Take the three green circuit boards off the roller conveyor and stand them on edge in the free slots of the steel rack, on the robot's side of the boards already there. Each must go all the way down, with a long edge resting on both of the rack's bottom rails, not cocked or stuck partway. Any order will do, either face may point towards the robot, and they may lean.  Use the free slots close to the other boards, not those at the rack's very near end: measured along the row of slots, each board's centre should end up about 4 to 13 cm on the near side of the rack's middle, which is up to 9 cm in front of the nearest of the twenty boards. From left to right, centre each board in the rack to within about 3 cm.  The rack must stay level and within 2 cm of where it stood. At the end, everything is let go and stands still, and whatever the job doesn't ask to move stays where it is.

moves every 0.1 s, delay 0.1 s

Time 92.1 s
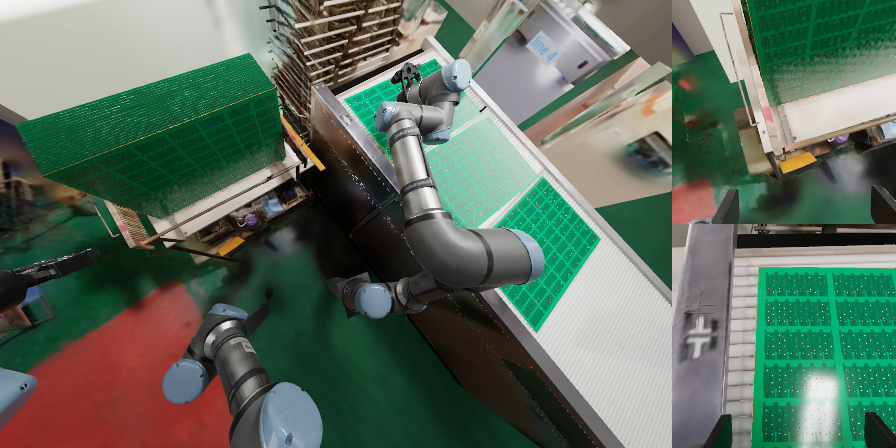C573 R572652407474587542581496558088 L375628258484588545594500534088

R502501502
hold
hold
hold
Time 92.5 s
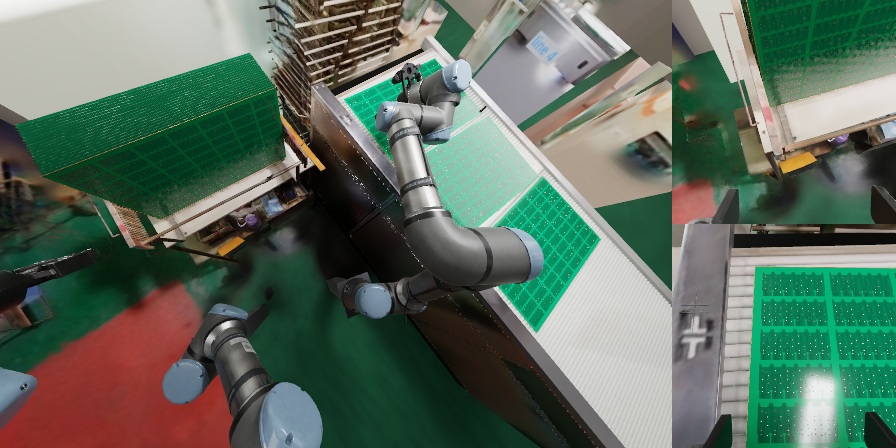C573 R573653407474587543581496558088 L375628258484588545594500534088

hold
hold
R499502499498500499500 L501496504501500499483
R499504498496500497500 L503491508502499497483
R499506498493500496500 L504487512503499496483
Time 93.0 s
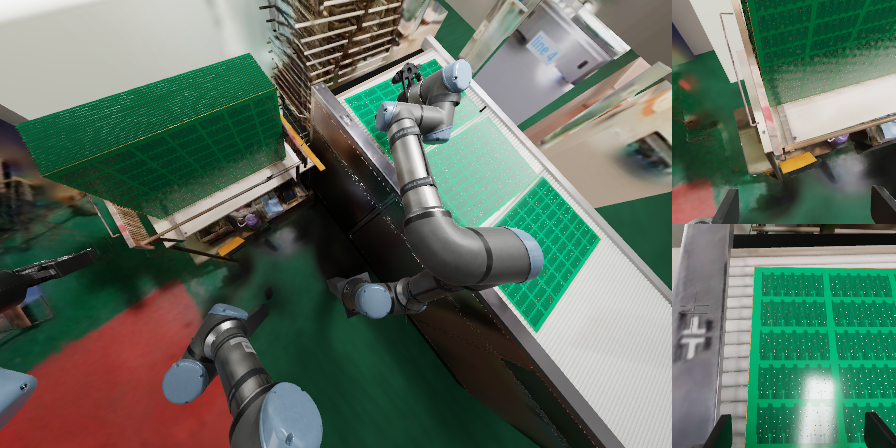C573 R573653407474587542581496558088 L375628258485588545594499534088

R498508498492500494500 L506484515503499495490
R498509498491500494500 L506483516503499494493
R498509498492500494500 L506483516503499494500
R498509497492500494500 L506482517503499494500
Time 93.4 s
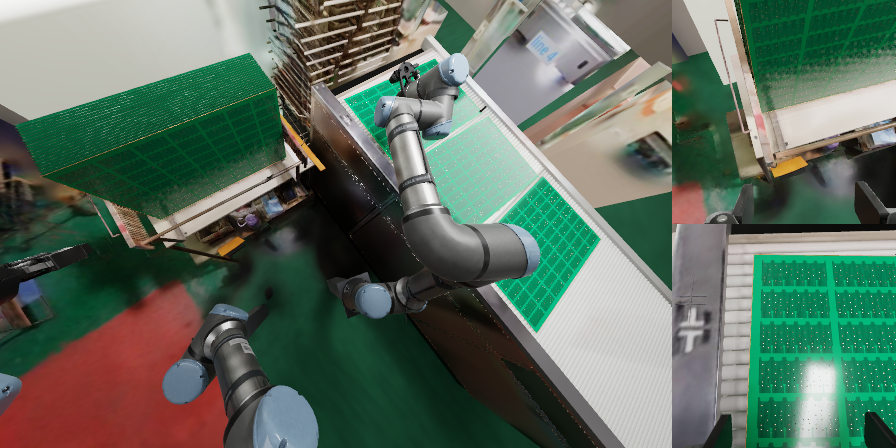C573 R573654407478590536581496558088 L377624262488588547594494535070

R499509497492500494500 L506482517504499495500
R499509497491501494500 L506482517504498495500
R499509497491501494500 L506482517504498495500
R499509497491501493500 L506481517504498494500
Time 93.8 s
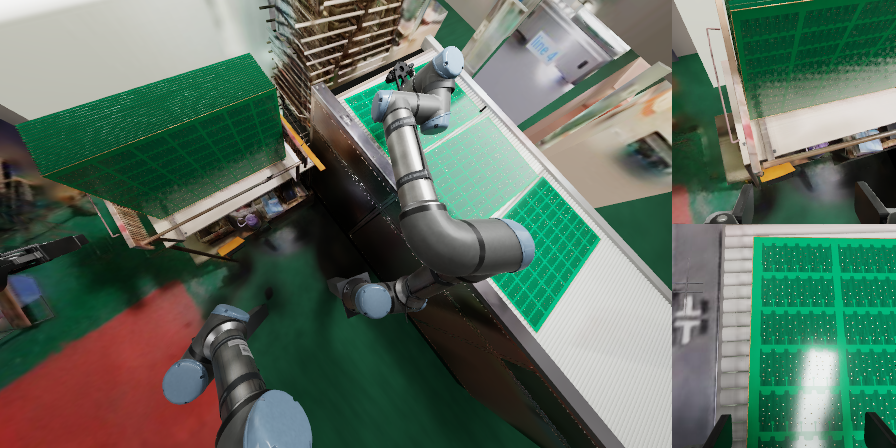C573 R573656406483594530581496558088 L378620266491587549593489536070

R498509498491500494500 L506482517504499494500
R498509498491500494500 L506482517504499494500
R498510498491500494500 L507482517503499494500
R499511497491500494500 L507482517503499494500
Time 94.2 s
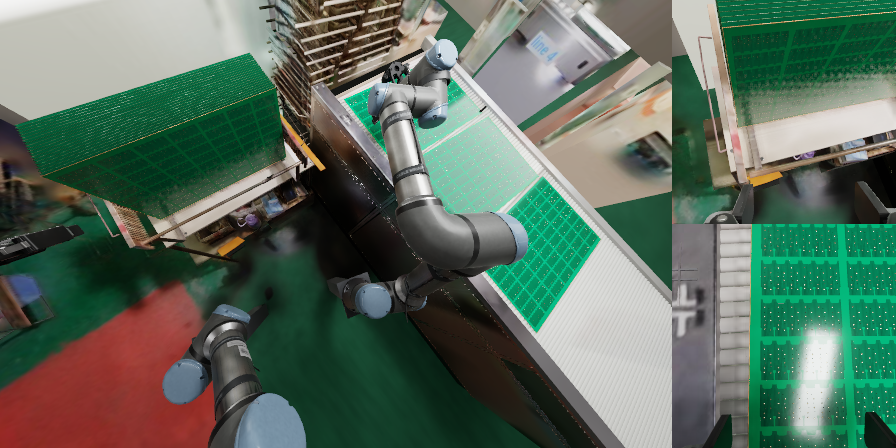C573 R572659406487596523581497558088 L379616270495585552592483536070

R499511497491500493500 L507482517503499494500
R499511497491501493500 L507482517504499494500
R499511497492501493500 L506482516504499495500
R498513497492501494500 L506482517504498495500
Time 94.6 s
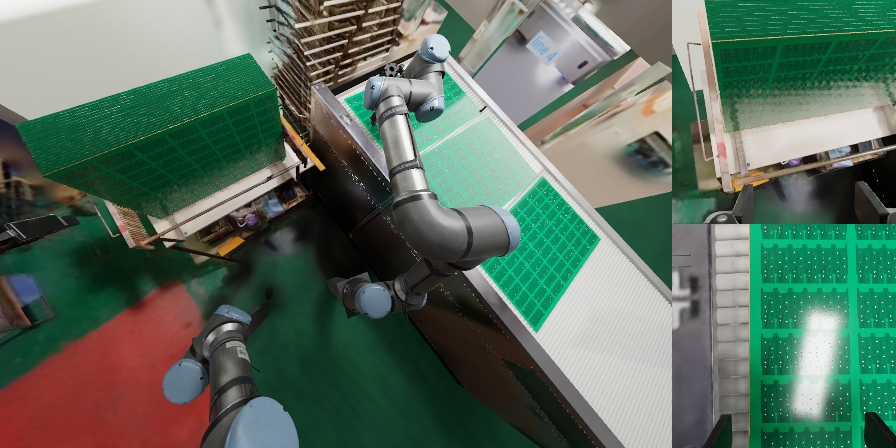C573 R572661405493598516581496558088 L381612274499584554590478537070

R498515497492500494500 L506482517504498494500
R498517497492500494500 L506482517504498494500
R499519498491500494500 L507482518504499494500
R499520498491500493500 L507482518504499494500
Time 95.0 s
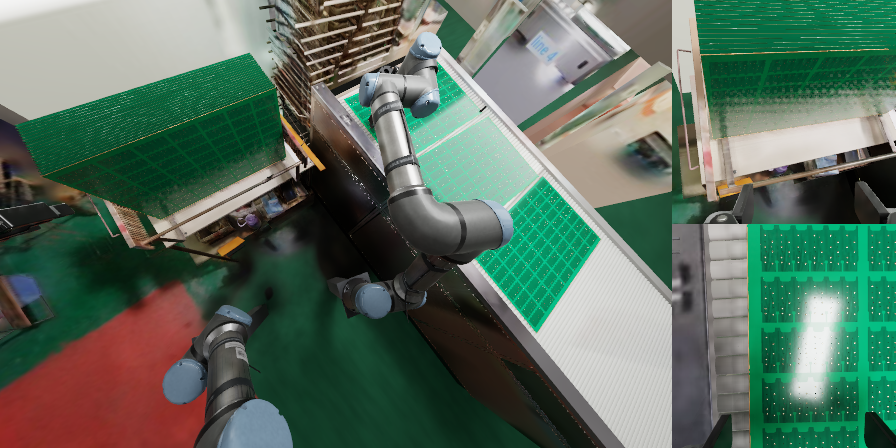C573 R572665405498599510581496558088 L382607278502582557589472537070

R499519498491501494500 L507483517503499494500
R499516498493500495500 L507483517503499494500
R499512498496500497500 L507484518504499494500
R499510499498500498500 L507484518504499494500
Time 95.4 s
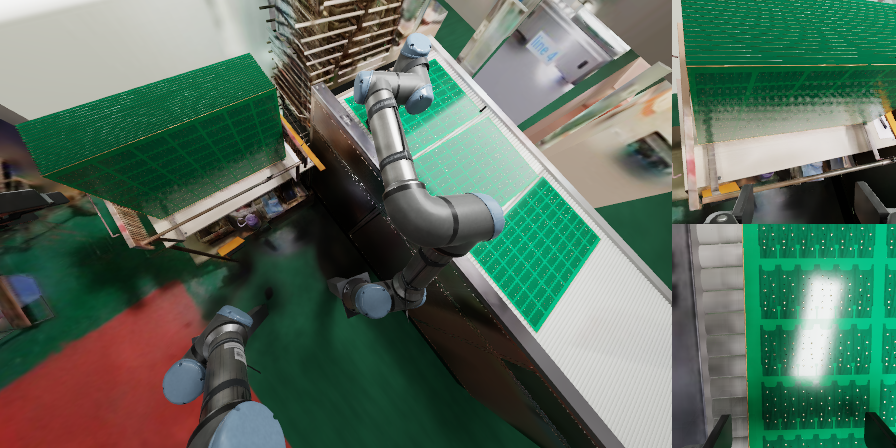C573 R572669404502600503581496558088 L384604282505580559587467537070

R499508499 L507484519504498494500
R499508499 L507484519504498494500
R499508499 L507484519504498494500
R499507499 L507485520504498494500
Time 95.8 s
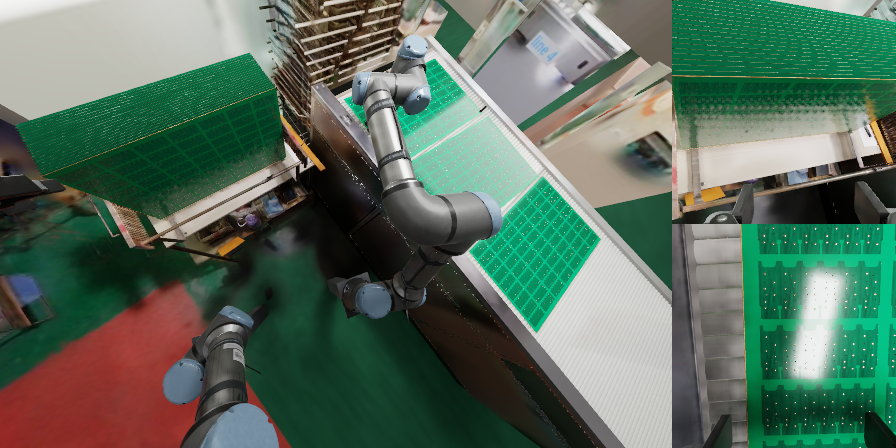C573 R572670404503600503581496558088 L385600286508578562584461537070

R499506499 L508486520504499493500
R499505499 L508487521505499493500
R499504499 L508488521505499493500
R499504499 L508489520504499494500
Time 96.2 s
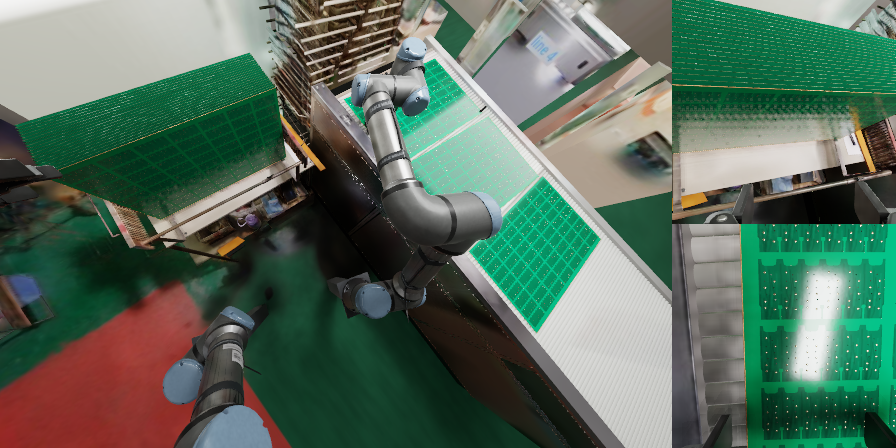C573 R572671404503600503581496558088 L387597291512575565581455537070

R499504499 L507490518504498494500
R500503500 L507491516503499495500
R500503500 L506493515503499495500
R500502500 L506494514503499496500
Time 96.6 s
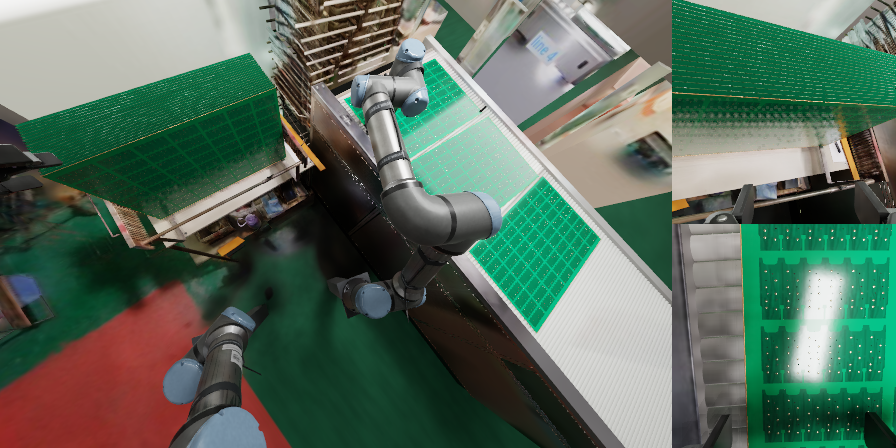C573 R572672404503600503581496558088 L389595295515573567579450537070

L505495513503499496500
L505496512503499496500
L505496511503499497500
R500501500 L504498510502499497500
